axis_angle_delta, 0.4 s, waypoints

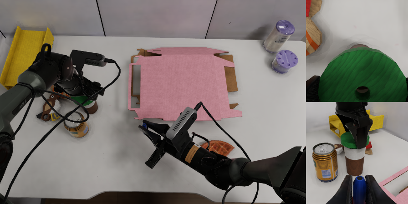R 239 20 181, 56 81 -18, 82 -57 1, 11. L 369 214 120, 17 -4 -98, -24 -97 0, 77. Camera 10 5 863, 40 -1 -91, 0 -100 1

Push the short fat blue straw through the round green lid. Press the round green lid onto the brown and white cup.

right position: 0.0 0.0 0.0; gripper: 0.0
left position: 0.1 -0.1 -1.0; rotation: 0.74 0.52 0.42 0.2; gripper: 6.6
